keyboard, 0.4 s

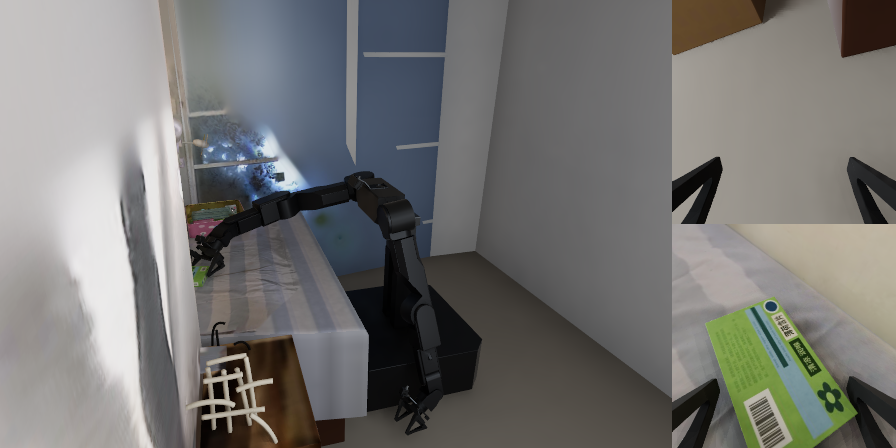R -527 766 1448, -38 56 -74, -90 -2 44, 99. L 251 1288 1202, -71 58 -40, -25 32 91, 99. Base. Camera 796, 0 37 93, 100 0 0

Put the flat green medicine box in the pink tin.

R> a1 f2 w1 x2
